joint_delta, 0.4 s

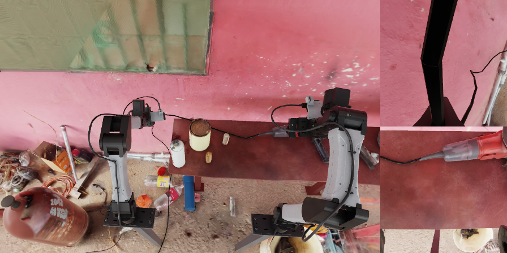R joints -12 77 99 -85 -6 -12, 274 -347 301, 46 2 -89, 3 -100 -1, 98. L joints 2 126 74 9 11 80, 545 299 7, 72 -16 -68, -70 -19 -69, 4. Camera -184 38 959, 57 4 -82, 5 -100 -1

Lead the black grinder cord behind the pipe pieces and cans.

R500500500500500500501 L502530477491498475496
